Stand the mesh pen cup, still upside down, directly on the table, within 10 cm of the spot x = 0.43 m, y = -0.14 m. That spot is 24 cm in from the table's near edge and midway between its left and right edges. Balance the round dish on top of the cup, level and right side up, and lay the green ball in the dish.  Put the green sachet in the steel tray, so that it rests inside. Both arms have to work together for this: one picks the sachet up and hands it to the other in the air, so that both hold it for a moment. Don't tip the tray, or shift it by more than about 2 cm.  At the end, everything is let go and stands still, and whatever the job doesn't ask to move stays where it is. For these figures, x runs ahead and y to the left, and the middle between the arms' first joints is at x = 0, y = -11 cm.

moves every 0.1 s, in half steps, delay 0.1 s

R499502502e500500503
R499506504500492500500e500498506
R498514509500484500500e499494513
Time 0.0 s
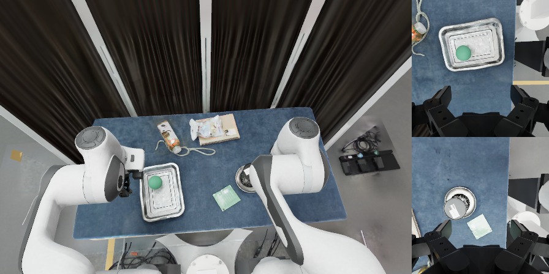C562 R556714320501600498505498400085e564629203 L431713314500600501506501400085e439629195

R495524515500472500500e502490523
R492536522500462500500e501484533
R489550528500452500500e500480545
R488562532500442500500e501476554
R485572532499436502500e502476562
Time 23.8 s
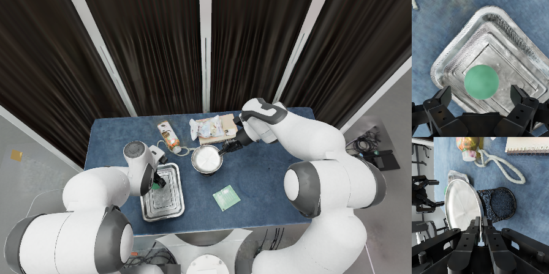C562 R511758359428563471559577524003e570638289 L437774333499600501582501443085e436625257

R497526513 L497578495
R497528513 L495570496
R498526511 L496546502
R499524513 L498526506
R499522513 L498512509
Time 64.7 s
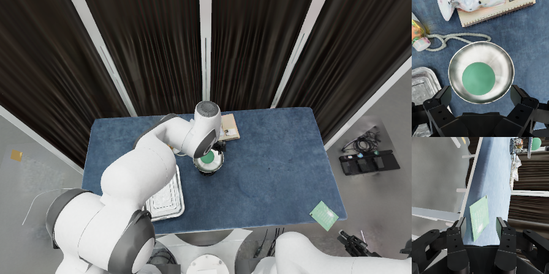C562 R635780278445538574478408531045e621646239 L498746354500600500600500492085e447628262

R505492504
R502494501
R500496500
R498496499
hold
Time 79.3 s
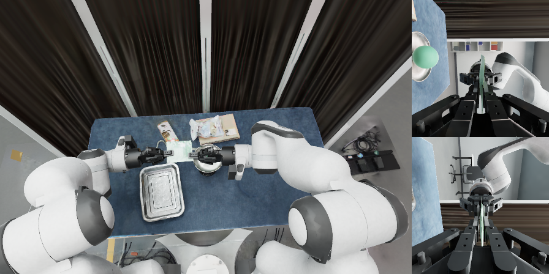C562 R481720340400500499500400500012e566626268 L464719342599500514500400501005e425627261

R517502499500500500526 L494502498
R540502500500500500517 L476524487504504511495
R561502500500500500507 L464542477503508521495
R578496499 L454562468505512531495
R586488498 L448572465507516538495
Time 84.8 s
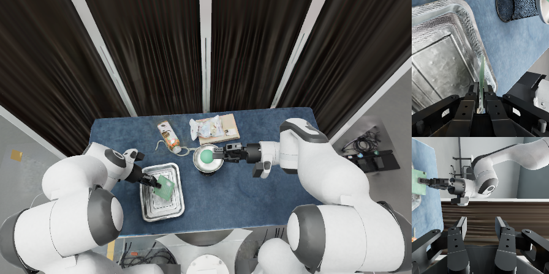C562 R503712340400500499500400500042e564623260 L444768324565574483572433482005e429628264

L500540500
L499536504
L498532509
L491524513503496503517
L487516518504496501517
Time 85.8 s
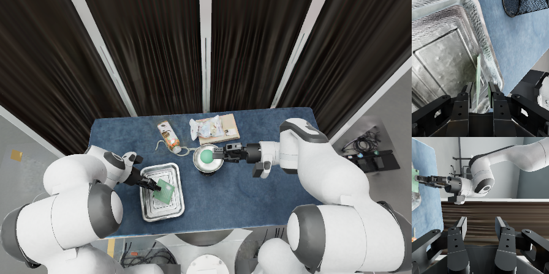C562 R503712340400500499500400500042e564623260 L442773322565574482571433481022e427630267

L478570523
L472554526
L467540529
L457526531
L450518531
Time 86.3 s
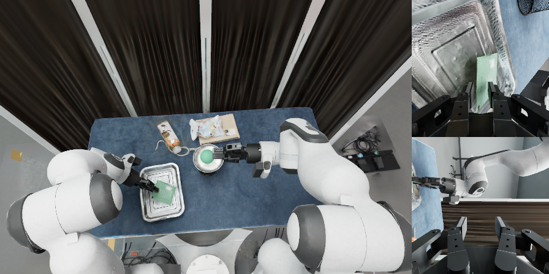C562 R503712340400500499500400500042e564623260 L438779323565574482572433481022e425634273

L454500526
L459486520
L466462518
L467442517
L464410517
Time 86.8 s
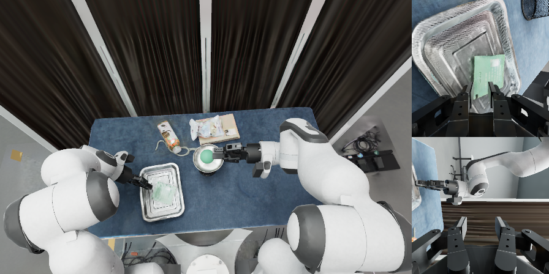C562 R503712340400500499500400500042e564623260 L431777326565575483572433481022e423634273

L459384517
L460380516499496502524
L463388513499496502524
L475426507499496502522
L486462504496496502513
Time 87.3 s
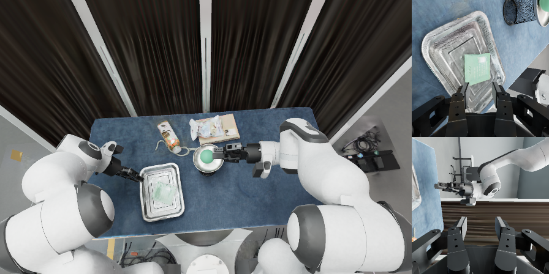C562 R503712340400500499500400500042e564623260 L424758329565574484571433479038e424629264

L495490503494496500500
L499504502494496500500
L499508502494498500500
L497508503494498500500
L497508503
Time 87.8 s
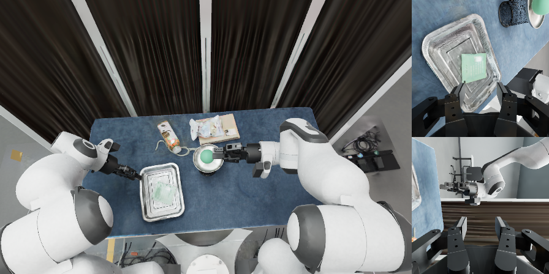C562 R503712340400500499500400500042e564623260 L423755329565574484571433480047e425627260

L497508503
L498506506
L498502506
L498500506
L499498504
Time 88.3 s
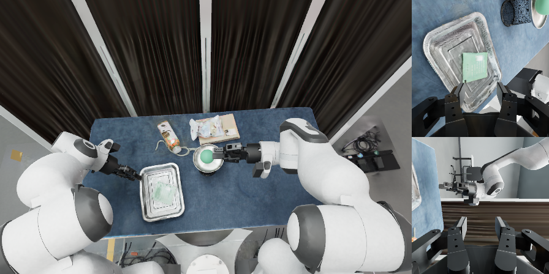C562 R503712340400500499500400500042e564623260 L423756329565574483572433482047e424628262

hold
hold
hold
hold
hold
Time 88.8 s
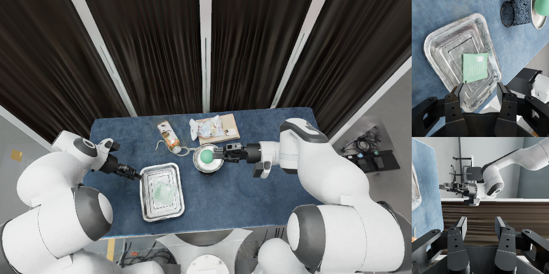C562 R503712340400500499500400500042e564623260 L423756329565574483572433482047e424628262

hold
hold
hold
hold
hold
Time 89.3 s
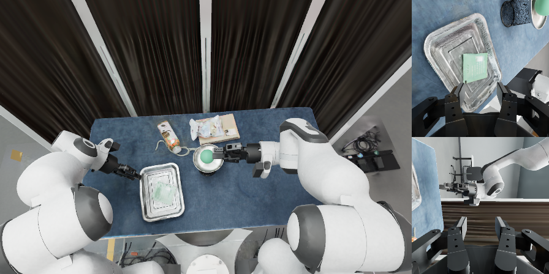C562 R503712340400500499500400500042e564623260 L423756329565574483572433482047e424628262

hold
hold
hold
hold
hold
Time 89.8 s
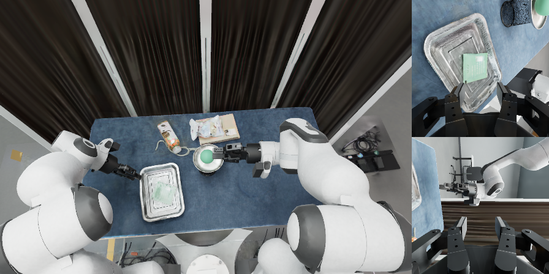C562 R503712340400500499500400500042e564623260 L423756329565574483572433482047e424628262

done
